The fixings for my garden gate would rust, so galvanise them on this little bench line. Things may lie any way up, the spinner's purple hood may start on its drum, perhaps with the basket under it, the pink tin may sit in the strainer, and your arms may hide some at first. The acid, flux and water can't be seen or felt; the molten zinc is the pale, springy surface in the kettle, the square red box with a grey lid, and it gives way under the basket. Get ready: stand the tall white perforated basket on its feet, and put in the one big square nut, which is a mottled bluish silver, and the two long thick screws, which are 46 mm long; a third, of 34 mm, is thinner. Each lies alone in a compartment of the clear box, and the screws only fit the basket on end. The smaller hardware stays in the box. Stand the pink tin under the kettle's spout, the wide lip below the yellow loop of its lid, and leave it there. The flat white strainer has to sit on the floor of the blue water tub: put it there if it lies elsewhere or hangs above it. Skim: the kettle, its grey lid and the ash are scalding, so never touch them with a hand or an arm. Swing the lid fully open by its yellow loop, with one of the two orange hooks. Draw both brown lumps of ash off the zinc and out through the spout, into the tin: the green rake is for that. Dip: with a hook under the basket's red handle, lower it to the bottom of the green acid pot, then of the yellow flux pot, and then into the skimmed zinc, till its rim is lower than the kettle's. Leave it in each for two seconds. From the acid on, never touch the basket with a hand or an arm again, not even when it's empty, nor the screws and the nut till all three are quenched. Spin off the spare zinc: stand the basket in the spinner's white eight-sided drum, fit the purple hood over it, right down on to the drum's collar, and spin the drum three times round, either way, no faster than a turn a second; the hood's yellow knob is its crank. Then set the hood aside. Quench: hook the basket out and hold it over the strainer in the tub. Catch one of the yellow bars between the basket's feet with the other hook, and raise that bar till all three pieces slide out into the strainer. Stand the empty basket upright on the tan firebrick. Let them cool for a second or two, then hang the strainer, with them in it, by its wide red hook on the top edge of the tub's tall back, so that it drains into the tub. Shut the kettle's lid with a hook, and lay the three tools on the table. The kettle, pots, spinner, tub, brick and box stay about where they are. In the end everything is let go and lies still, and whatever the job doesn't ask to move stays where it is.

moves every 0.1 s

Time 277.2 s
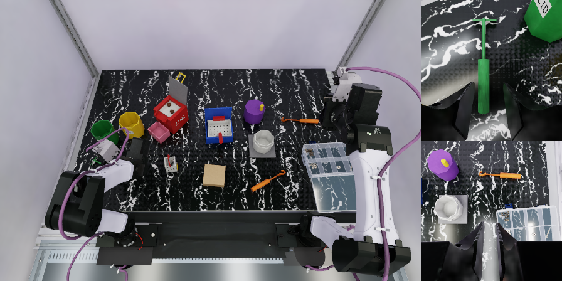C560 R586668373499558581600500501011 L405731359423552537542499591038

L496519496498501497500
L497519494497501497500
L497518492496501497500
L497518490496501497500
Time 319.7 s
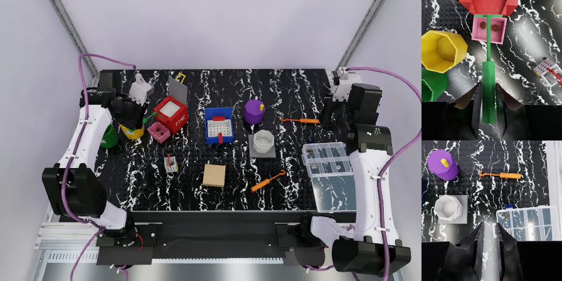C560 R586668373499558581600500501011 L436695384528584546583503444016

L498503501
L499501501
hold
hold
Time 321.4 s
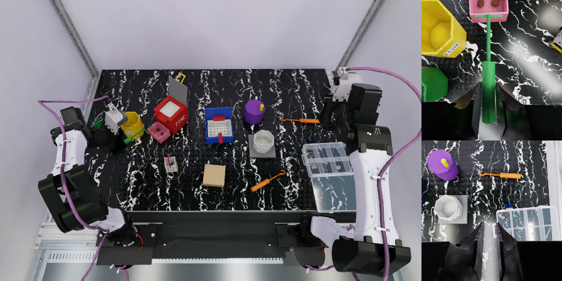C560 R586668373499558581600500501011 L419712373552567553571501429016

L499523493520507494490
L501523494519506494490
L504514497517506495490
L506510497513505495490
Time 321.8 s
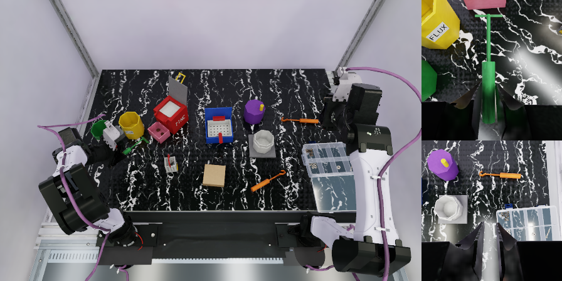C560 R586668373499558581600500501011 L417722369554560558570505429016

L508507497509504495490
L510510494506503494490
L511511491503502493490
L510510492502502493490
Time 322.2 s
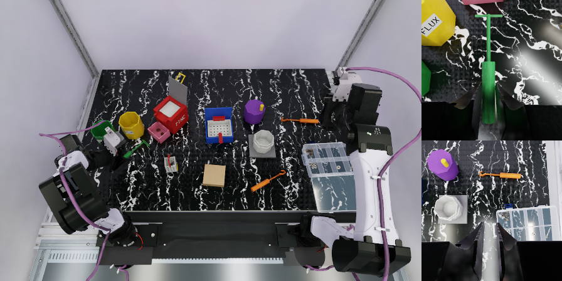C560 R586668373499558581600500501011 L418726367555558560571506429016

L510506494502502493490
L510505495502502493490
L511504495502502493490
L511505494502502493490
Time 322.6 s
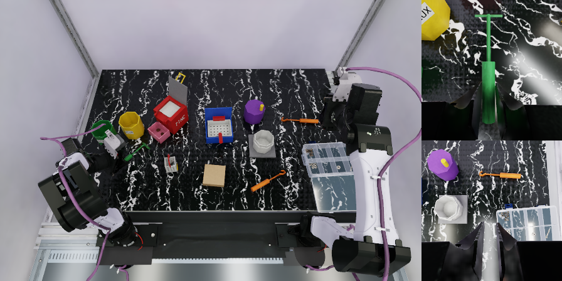C560 R586668373499558581600500501011 L418729365555558559571504430016

L510504495502502493490
L510500496503502494490
L510497497503502494490
L510495498503502495490
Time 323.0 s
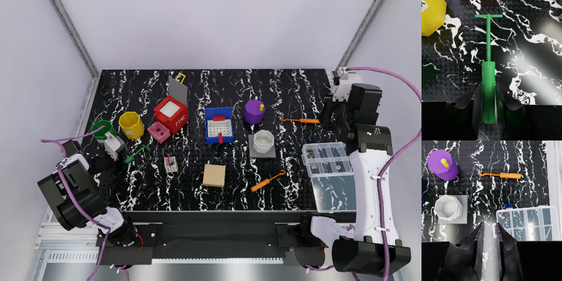C560 R586668373499558581600500501011 L418731364556559559572502430016

L510494499503502495490
L510494499503502495490
L510494499503502495490
L510494499504502495490
L509495499503502495490
L507495499503502496490
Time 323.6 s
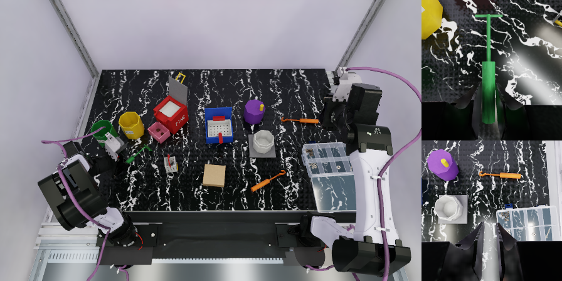C560 R586668373499558581600500501011 L419731364558556559571501430016

L503495501502501498490
L502497500
hold
hold
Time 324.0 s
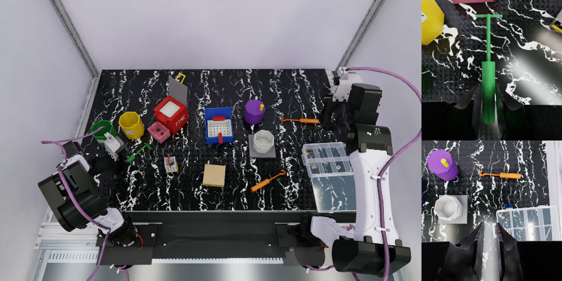C560 R586668373499558581600500501011 L420729364559554560571502429016

L500501499
L500502499
L500502499
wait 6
L498507501501500500490
L497511502
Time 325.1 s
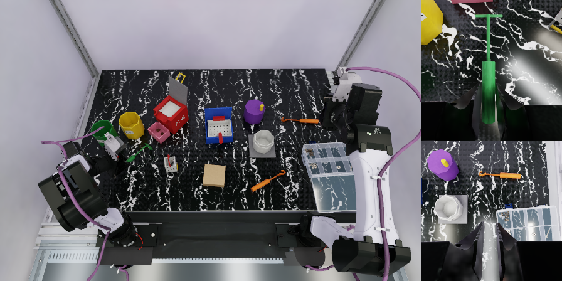C560 R586668373499558581600500501011 L420729364559554560571501429016

L497514503
L496513504503500501490
L496510504503501501490
L497509503503501501490
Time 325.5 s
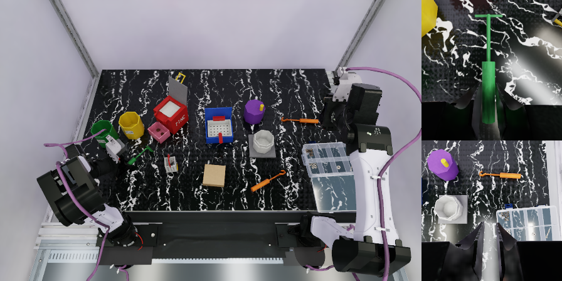C560 R586668373499558581600500501011 L420733364560554559571500429016

L498509502
L499507502502501500490
L499504501501500500490
L498502502
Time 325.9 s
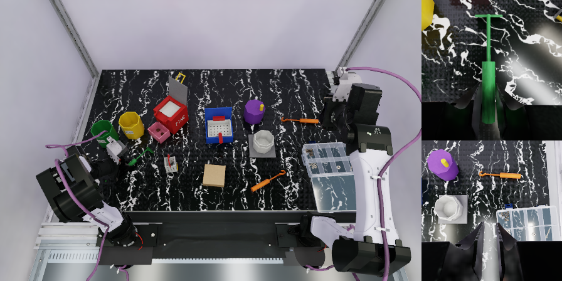C560 R586668373499558581600500501011 L420735363560554559570499429016

L498501502501500501523
L498501502501500500523
L498501502501500500521
L499501502
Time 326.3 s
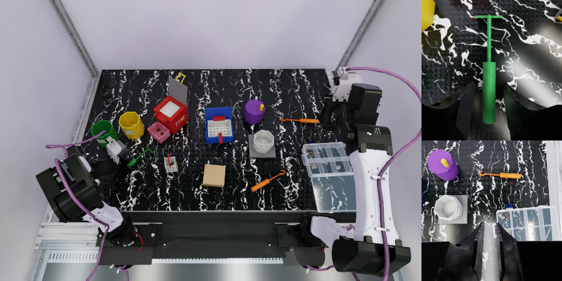C560 R586668373499558581600500501011 L420735364560553559570500429037

L499501501
hold
hold
hold
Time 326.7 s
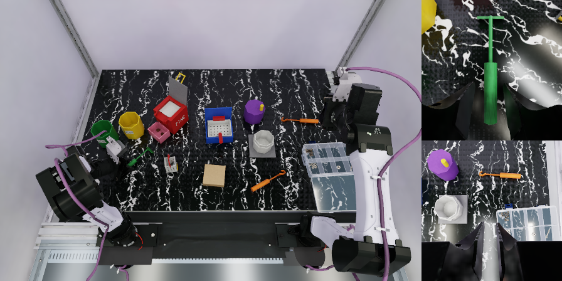C560 R586668373499558581600500501011 L420735364560553560570500429037

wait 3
L499492495499501500500
L498484491498502499500
L498476486497502499500
L497468486498503499500
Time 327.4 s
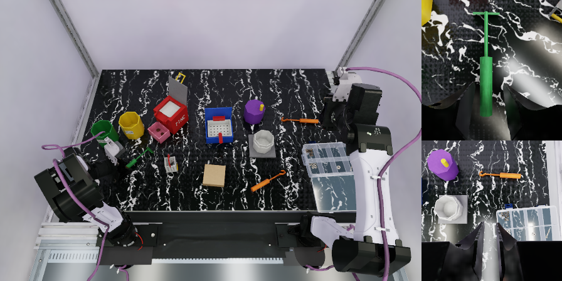C560 R586668373499558581600500501011 L420733361561554558570497429037

L494460486500502499500
L492456484499500499500
L503467477493502503500
L517478470488505509500
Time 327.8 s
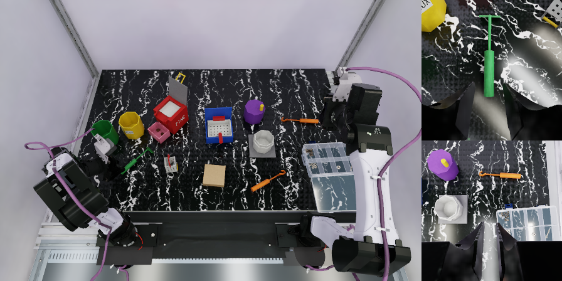C560 R586668373499558581600500501011 L416724358560555558571498429037

L533490466486507513500
L540497466485505515500
L534504469486501511500
L533506473487497511500
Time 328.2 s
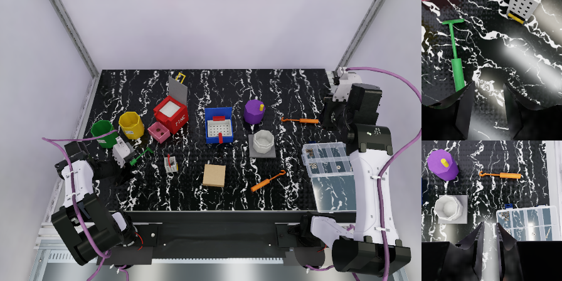C560 R586668373499558581600500501011 L429721350557567548563502422037

L531505478490493512500
L527504484493493511500
L528499489499491510500
L526497496502488509500
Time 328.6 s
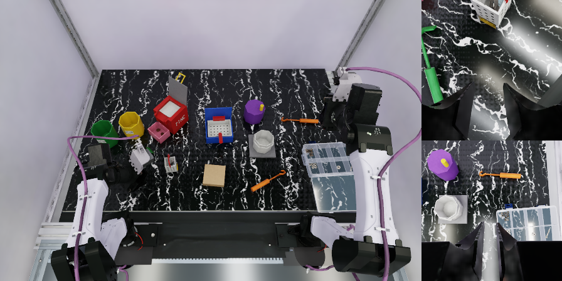C560 R586668373499558581600500501011 L439721344552573544560506420037

L529496498505488508500
L533493500507488506500
L531490505509486503500
L532489508510486500500
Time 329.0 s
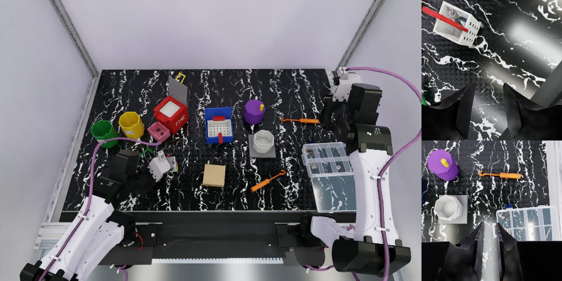C560 R586668373499558581600500501011 L452721340549575544555513418037

L522491511509485499500
L524489512511486497500
L529488511512488495500
L538488508512492495500
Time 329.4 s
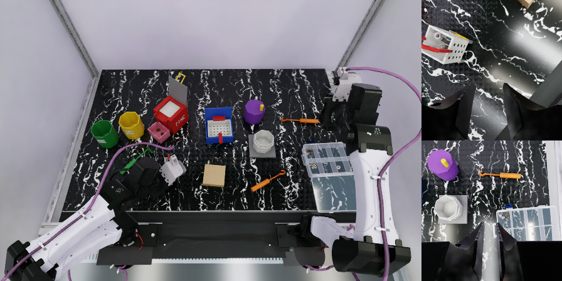C560 R586668373499558581600500501011 L462721338547574549556518419037

L532488508511493494500
L533485511511492492500
L536481511512493490500
L545480508513496488500
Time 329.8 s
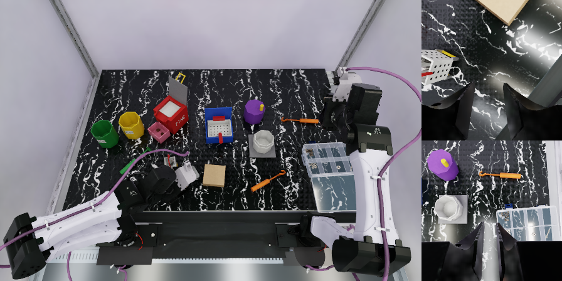C560 R586668373499558581600500501011 L471722336548572550553521418037

L540479507512497488500
L542476509512496486500
L544475510512495485500
L552473508512497483500
